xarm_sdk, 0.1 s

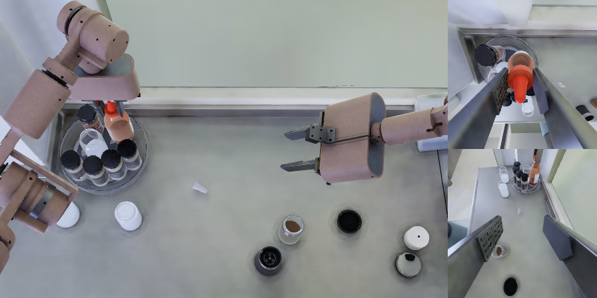R 455 -115 264, 10 70 -70, 99 -14 1, 58. L 585 258 174, -1 0 -100, 0 -100 0, 32. Camera 65 11 1230, 38 0 -93, 1 -100 0
right.set_servo_cartesian([454.8, -114.9, 263.6, 179.5, -45.4, 82.3])
right.set_gripper_position(601)
left.set_servo_cartesian([585.3, 257.6, 173.7, 179.8, 0.4, 0.1])
left.set_gripper_position(334)

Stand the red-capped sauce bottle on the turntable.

right.set_servo_cartesian([452.8, -115.0, 260.4, 179.9, -45.0, 81.8])
right.set_gripper_position(597)
left.set_servo_cartesian([585.8, 257.4, 159.5, 179.9, 0.4, 0.1])
left.set_gripper_position(0)
